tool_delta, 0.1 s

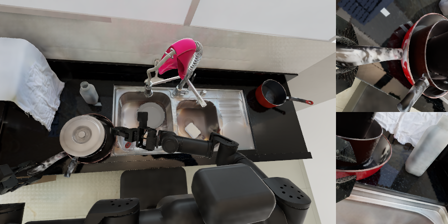R -109 952 207, -76 57 31, 64 70 31, 25. L -416 956 5, 48 80 36, 60 0 -80, 36. Camera 1004, 19 93 31, 98 -20 0

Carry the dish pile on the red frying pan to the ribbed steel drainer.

R500504500499500500501 L500500500500500500464
